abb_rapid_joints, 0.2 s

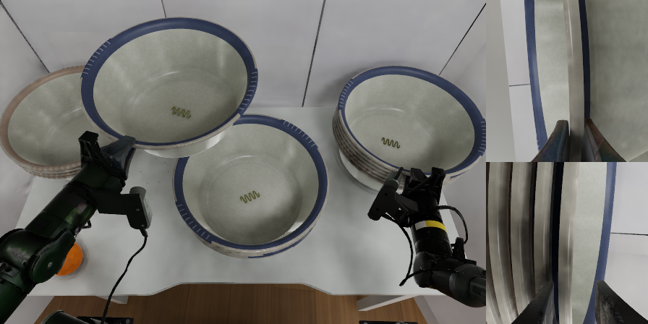R joints -12 82 -9 1 -51 -89, 326 -365 202, 93 -21 -29, 28 -7 96, 21. L joints -19 47 -32 0 1 92, 296 213 355, 94 -27 -22, -21 7 -98, 8. Camera -5 -2 804, 51 2 -86, 2 -100 -1
T_ROB_R: MoveAbsJ [-11.5,81.5,-8.9,0.7,-51.3,-89.0], vmax, fine, tool0;
T_ROB_R: g_MoveTo 21.2;
T_ROB_L: MoveAbsJ [-19.3,47.0,-32.0,-0.4,0.8,91.8], vmax, fine, tool0;
T_ROB_L: g_MoveTo 7.6;

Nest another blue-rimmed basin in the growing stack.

T_ROB_R: MoveAbsJ [-11.4,81.9,-9.2,0.9,-51.4,-89.1], vmax, fine, tool0;
T_ROB_R: g_MoveTo 20.0;
T_ROB_L: MoveAbsJ [-26.7,44.5,-30.4,-0.2,3.2,91.6], vmax, fine, tool0;
T_ROB_L: g_MoveTo 0.0;
